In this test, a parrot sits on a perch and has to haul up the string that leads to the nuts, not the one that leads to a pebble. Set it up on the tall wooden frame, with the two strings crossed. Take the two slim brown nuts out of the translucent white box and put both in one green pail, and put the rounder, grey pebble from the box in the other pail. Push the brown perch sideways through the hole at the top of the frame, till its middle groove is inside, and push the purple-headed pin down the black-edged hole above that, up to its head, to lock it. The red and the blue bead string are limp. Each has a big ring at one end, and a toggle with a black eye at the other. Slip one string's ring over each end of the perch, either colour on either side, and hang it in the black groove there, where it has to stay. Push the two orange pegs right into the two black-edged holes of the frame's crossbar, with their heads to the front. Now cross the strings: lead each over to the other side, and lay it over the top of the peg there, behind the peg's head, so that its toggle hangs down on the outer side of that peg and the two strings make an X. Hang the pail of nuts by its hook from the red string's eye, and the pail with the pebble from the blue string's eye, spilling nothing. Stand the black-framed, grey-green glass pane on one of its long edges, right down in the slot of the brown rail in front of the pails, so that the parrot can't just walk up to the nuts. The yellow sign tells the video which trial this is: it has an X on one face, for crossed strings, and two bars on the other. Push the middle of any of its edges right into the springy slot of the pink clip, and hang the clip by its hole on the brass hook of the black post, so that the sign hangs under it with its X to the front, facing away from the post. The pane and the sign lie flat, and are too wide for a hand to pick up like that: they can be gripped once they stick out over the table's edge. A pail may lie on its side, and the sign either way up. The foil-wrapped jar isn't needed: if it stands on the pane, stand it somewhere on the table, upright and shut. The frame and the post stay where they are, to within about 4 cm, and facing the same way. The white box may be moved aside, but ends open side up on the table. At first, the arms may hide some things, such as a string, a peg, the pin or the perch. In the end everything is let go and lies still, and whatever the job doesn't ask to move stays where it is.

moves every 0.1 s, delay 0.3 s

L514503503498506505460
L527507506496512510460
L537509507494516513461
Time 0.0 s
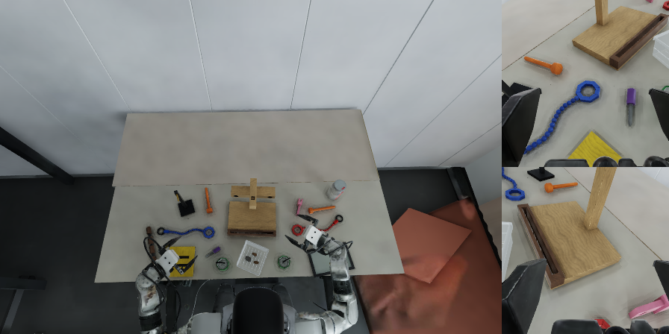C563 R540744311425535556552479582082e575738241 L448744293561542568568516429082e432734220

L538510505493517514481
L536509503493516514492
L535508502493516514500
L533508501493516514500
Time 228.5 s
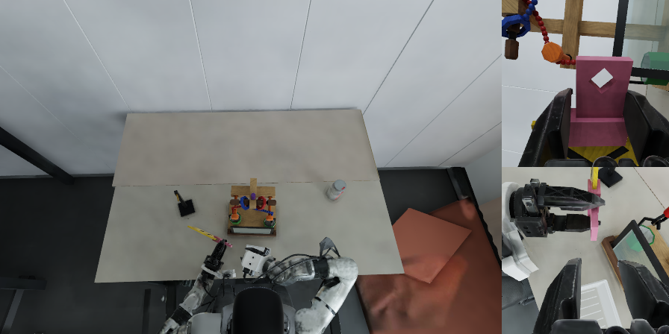C563 R496735285435561545541479589028e568705270 L478746300541483590512598514033e436740221

R501502500 L480489511498494477490
L480488512498494476490
Re502495498 L480488512498494477490
Re502494498 L479489513499494477490
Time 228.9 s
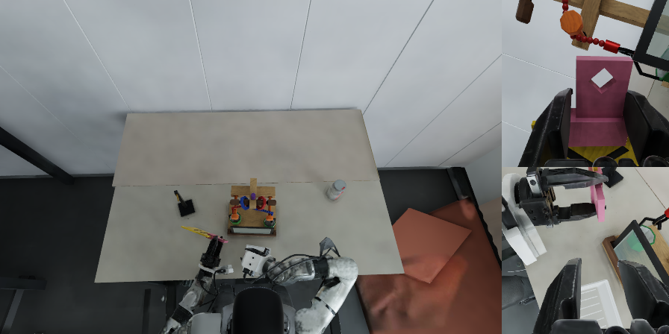C563 R496735285434561545541479589028e568705270 L473743303530476592534593513033e438741221

L478489514499494477490
L478489515498494477490
L478489515498494477490
L478490515498495477490
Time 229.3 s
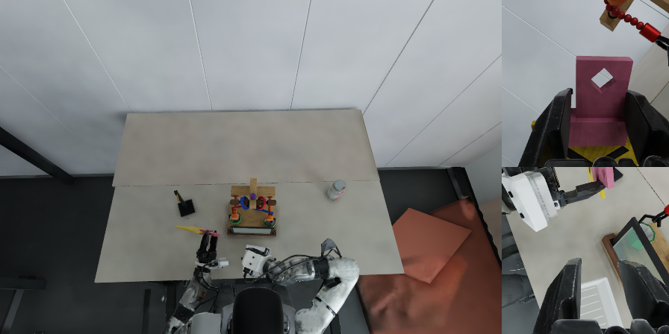C563 R497735285435562545541479589028e569704270 L467739307515472595557581515033e440744222

L478489515498495477490
L477490516498495477490
L477490517498495477490
L477491518498495477490
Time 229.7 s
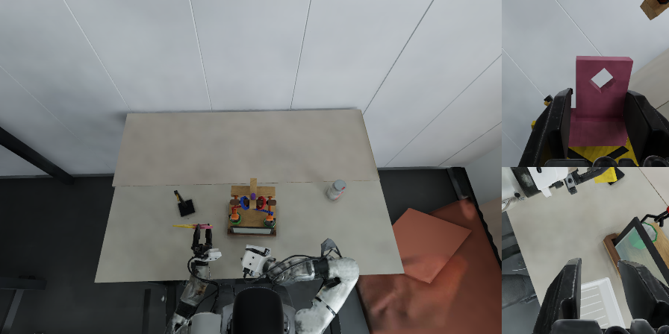C563 R496735284435562544541480589028e569704270 L460736312500472596576563518033e443747225

L476492518498495477490
L475495518497495477490
Re501494498 L475498519497495477490
Re501493498 L475504518496495478490
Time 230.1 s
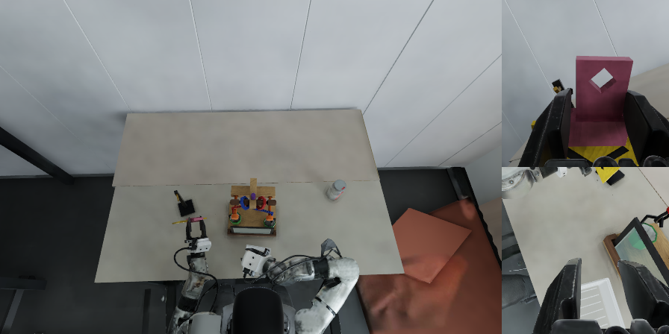C563 R496735284435561544541480589028e569703270 L452733318487476596589541522033e445749230

L478507516497496481490
L482508513497497485490
L488508509498498489490
L492508507499499492490
